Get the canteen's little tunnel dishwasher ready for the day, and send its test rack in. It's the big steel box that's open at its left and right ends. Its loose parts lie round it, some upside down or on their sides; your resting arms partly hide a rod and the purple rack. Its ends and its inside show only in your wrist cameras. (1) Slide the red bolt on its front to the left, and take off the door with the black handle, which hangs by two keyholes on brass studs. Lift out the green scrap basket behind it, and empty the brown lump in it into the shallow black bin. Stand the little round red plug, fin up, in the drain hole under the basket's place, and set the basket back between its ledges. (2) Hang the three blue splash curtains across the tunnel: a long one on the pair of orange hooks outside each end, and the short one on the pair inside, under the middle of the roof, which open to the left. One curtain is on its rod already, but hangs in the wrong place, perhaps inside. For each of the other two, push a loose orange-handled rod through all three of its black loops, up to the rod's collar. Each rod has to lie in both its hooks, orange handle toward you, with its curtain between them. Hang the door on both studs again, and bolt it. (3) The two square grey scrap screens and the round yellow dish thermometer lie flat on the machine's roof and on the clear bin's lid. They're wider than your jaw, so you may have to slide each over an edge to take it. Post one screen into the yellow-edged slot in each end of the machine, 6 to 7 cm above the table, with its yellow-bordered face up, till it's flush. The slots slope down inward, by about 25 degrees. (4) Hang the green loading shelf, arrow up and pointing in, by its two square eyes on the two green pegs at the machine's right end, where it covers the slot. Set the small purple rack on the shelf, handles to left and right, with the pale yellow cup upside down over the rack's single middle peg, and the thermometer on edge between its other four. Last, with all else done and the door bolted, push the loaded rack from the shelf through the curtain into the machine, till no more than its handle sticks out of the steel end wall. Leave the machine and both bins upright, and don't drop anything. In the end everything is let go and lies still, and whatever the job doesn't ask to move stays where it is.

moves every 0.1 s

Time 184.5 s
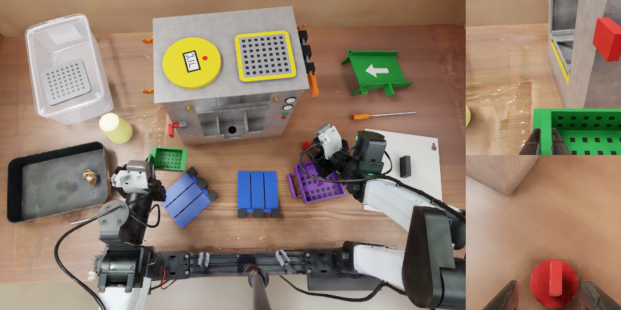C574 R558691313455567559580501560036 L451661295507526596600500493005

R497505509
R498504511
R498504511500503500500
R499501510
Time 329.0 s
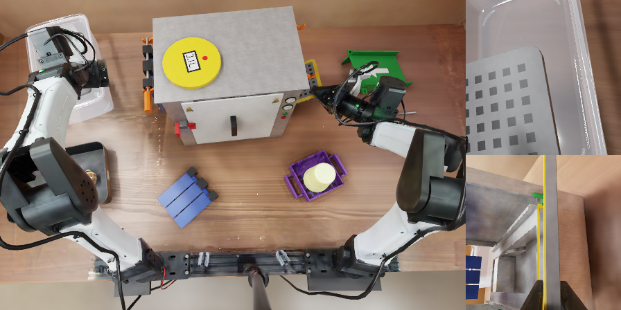C574 R557672349428531562542590504007 L396662356465574558594527523092

L483490510504497504500
L485489508504497504500
L487487508504497504500
L488485506504497504500
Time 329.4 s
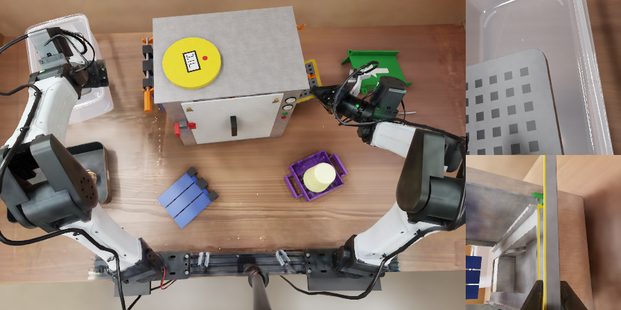C574 R557672349428531562542590504007 L395664357464573558593527523092

L488485506504497504500
L488485506504497503500
L489485506504497503500
L490488504503498503500
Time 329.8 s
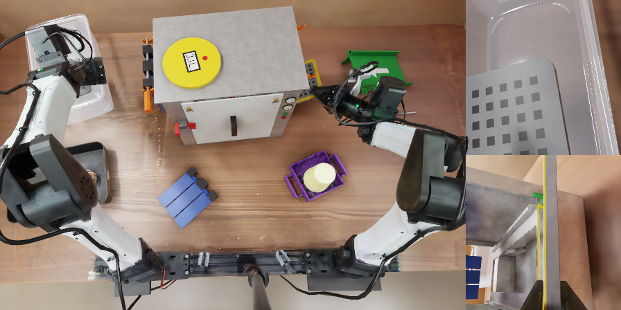C574 R557672349428531562542590504007 L393661359462571559593528525092

L493492502
L497497500
hold
hold
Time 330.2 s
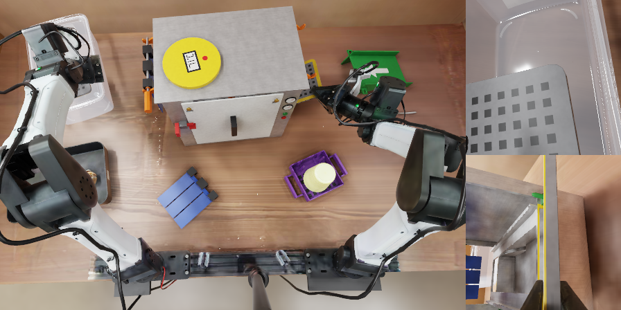C574 R557672349428531562543590504007 L391660359460570559592529527092

R500498500
R499497500
R498496500
R497495499
R496495499
R495495499
R493497498
R491499497
R489501496
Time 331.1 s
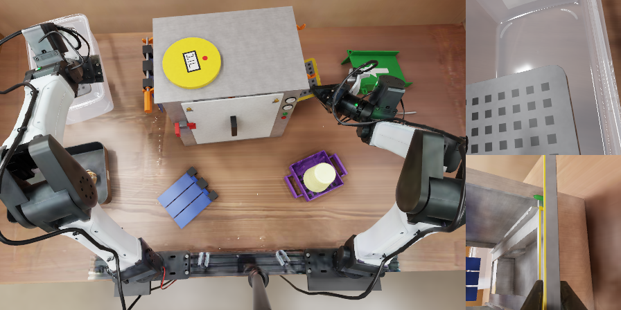C574 R556671350428531562544590505007 L391660359460570559592530527092

R488504494
R493505494
R494504494
R495503495
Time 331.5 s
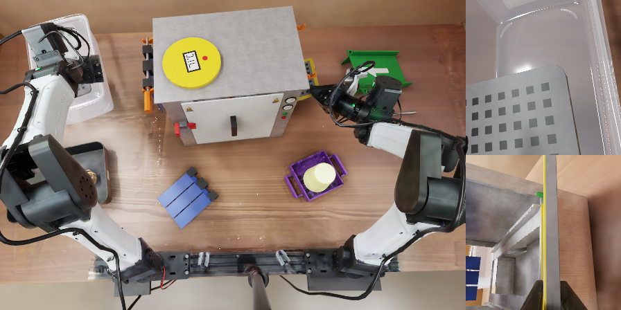C574 R555671350428531563544590505007 L391660359460570559592530527092

R495503495
R495503495
R495503495
R496503495
R499502496
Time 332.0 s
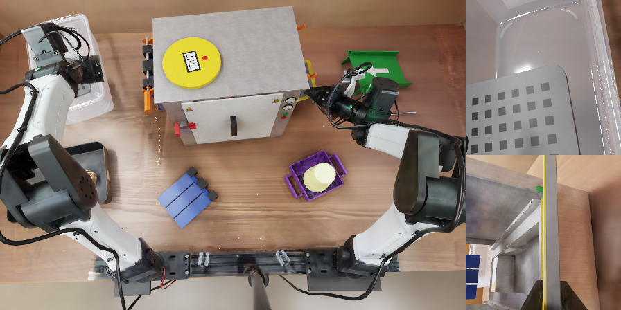C574 R554672349428531562543590505007 L391660359460570559592530527092

R501500498
R501500498
R500500498
R500500498
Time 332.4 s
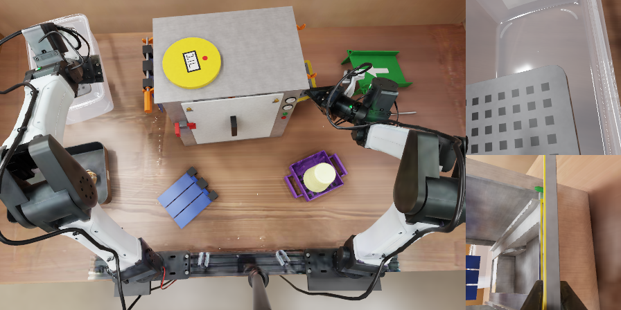C574 R554672349428531562543590504007 L391660359460570559592530527092

R500500498
R500500498
R500500498
R498501499
R496502501
R493504502
R490506502
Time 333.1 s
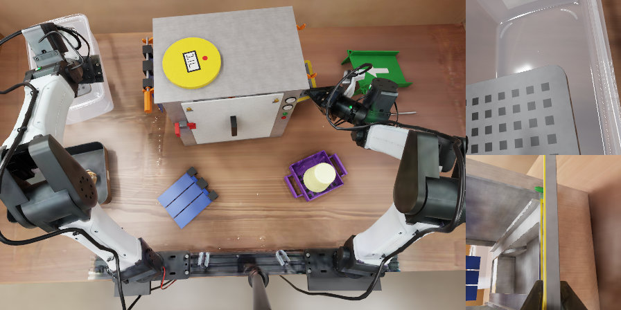C574 R554672349429531563543590504007 L391660359460570559592530527092

R482509502
R476513501
R480512502
R479513501498498503494
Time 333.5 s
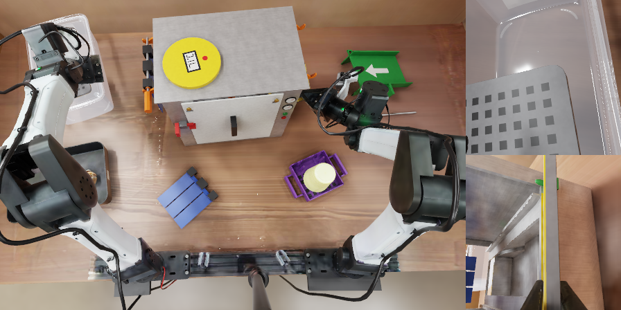C574 R550674348430531564544590505007 L391660359460570559592530527092

R479512501498498503494
R477514501498498502494
R481511501498498501494
R482511501498497501494
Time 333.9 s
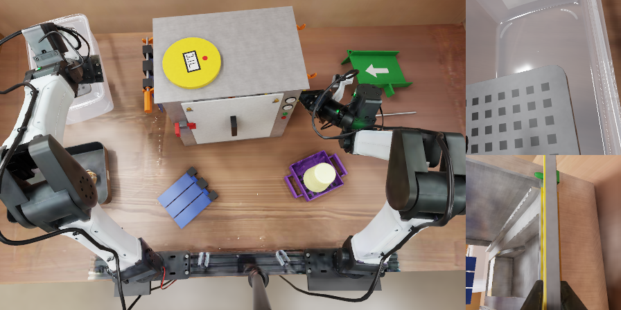C574 R547675348430530564543590505007 L391660359460570559592530527092

R480511501498497501494
R478512501498497501494
R477513501498497501494
R477513501498497501494
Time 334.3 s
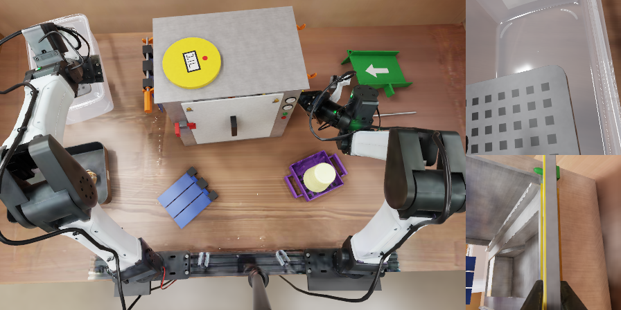C574 R545676348430530564543590505007 L391660359460570559592530527092

R477512501498497501494
R480511501498497501494
R481510501498497500494
R482510502498497500494
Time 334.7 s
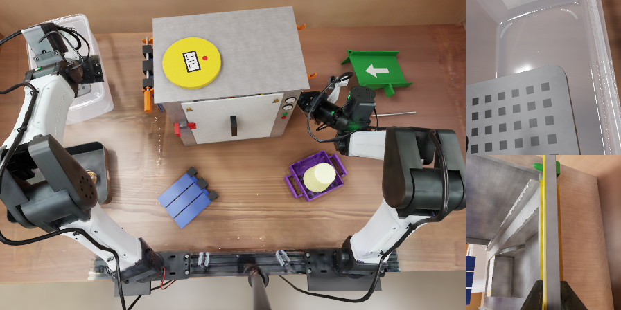C574 R544677348430530564543590505007 L391660359460570559592530527092

R482510502498497500494
R482510502498497500494
R482509502498497500494
R482510502498497500494
R482509502498497500494
R489506500499497500494
R495503499
R499501498
R499501498
R498501498
R498501497
R495502497
R493503497499497500494
R490504497499497500494
R488506496499497500494
R488506496498497501494
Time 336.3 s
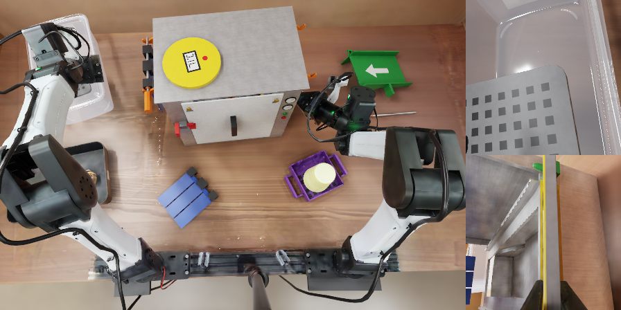C574 R544677348430530564543590505007 L391660359460570559592530527092

R485507496498497501494
R483508496498497500494
R482509496498497500494
R483509497498497500494
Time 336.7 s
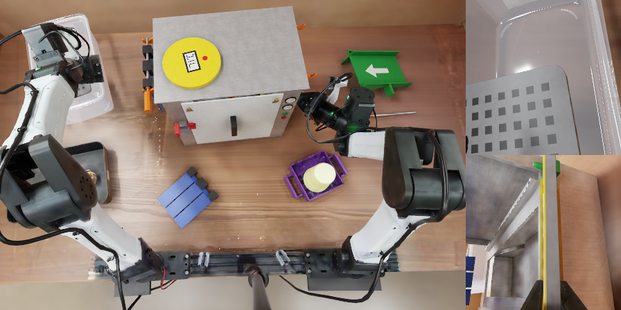C574 R544677348430530565543590505007 L391660359460570559592530527092

R483509497498497500494
R483508497498496500494
R484508497498496500494
R484508497498496500494
R484508497498496500494
R484508497498496500494
R484508497498496500494
R483508497498496500514
R483508497498496500510
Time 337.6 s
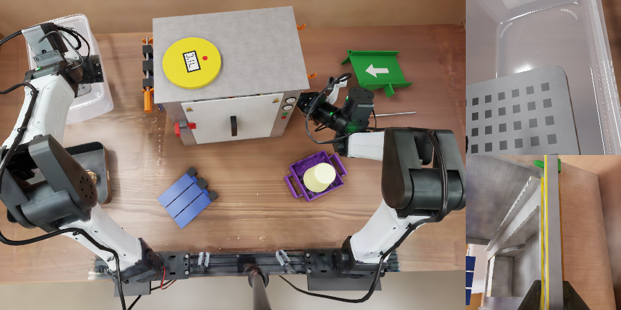C574 R542677347429530564542590505013 L391660359460570559592530527092

R485508497498496500507
R497507501
R498506501
R499505502
